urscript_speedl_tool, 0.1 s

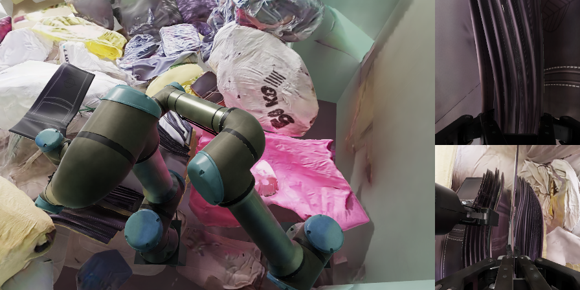R -459 906 469, -43 82 -38, 25 51 82, 3. L -563 971 385, -10 99 -9, -43 -12 -89, 53. Camera 1140, -1 87 50, 100 1 0

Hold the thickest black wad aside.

speedl(in_tool([0.030, 0.010, 0.059, 0.00, 0.00, 0.00]), a=5) # right
rq_move(255) # right
speedl(in_tool([0.000, 0.000, 0.000, 0.00, 0.00, 0.00]), a=5) # left
rq_move(209) # left
